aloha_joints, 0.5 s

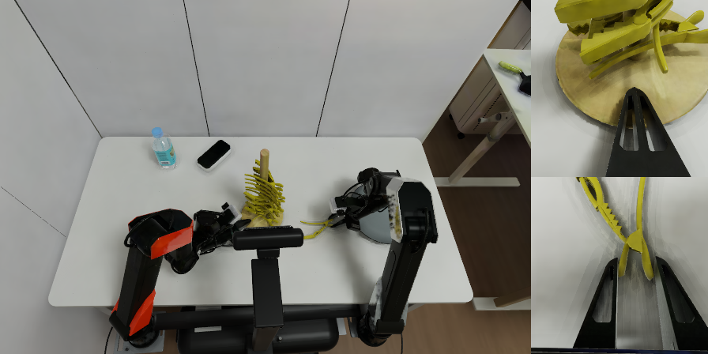R joints 1 112 -66 45 39 -99, 287 -236 11, -6 62 -78, 99 10 0, 23. L joints -43 118 -18 -82 -12 8, 285 36 15, 54 -76 -37, -82 -57 -2, 0. Camera -151 5 953, 54 -2 -84, -1 -100 2
[-0.757, 2.058, -0.311, -1.432, -0.208, 0.138, 0.00, 0.010, 1.948, -1.158, 0.784, 0.677, -1.724, 0.25]

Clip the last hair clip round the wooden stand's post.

[-0.752, 2.078, -0.294, -1.399, -0.212, 0.138, 0.00, 0.026, 1.844, -1.268, 0.949, 0.678, -1.631, 0.00]
